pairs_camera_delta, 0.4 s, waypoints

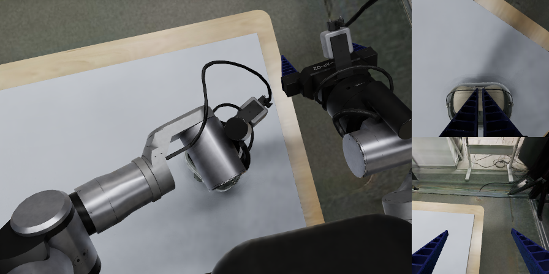R 193 -160 942, -28 -64 71, 94 -33 8, 103. L 46 22 1061, 19 0 98, 70 70 -13, 8. Camera 1125, 0 -18 -98

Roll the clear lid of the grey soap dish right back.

L: position x=+4 y=-4 z=+11 rotation rx=+0.0 ry=-0.2 rz=+0.0 grip=-1
